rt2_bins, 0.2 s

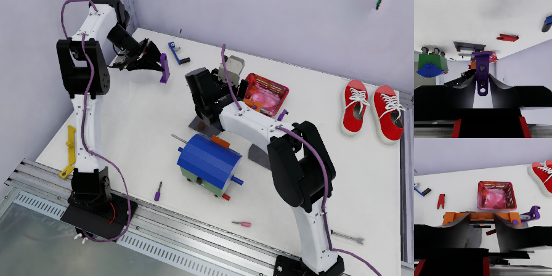R 424 45 138, 93 -19 -31, -20 -98 3, 59. L 452 306 139, 8 -63 -77, 99 11 2, 31. Camera -153 -67 800, 50 17 -85, 33 -94 1

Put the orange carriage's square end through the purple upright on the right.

0 128 125 127 128 128 128 203 128 128 128 128 128 128 255
